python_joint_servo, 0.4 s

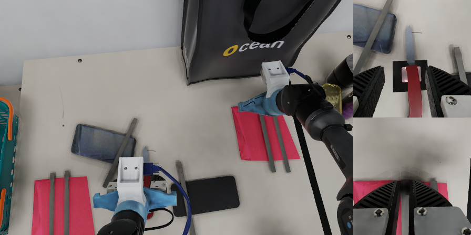R joints -2 107 -67 2 35 -4, 419 -296 22, 33 0 -94, 1 -100 0, 11. L joints -65 91 -53 38 46 -82, 246 39 74, 51 -4 -86, -10 -100 -1, 51. Camera 164 -40 733, 33 -3 -94, -11 -99 -1
right.servo_j([-0.039, 1.874, -1.177, 0.035, 0.604, -0.068])
right.gripper.move(0.011)
left.servo_j([-1.131, 1.589, -0.921, 0.668, 0.794, -1.434])
left.gripper.move(0.051)

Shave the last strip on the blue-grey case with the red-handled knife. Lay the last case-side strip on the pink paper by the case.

right.servo_j([-0.019, 1.757, -1.112, 0.016, 0.655, -0.026])
right.gripper.move(0.027)
left.servo_j([-0.874, 1.675, -1.076, 0.424, 0.731, -0.884])
left.gripper.move(0.043)
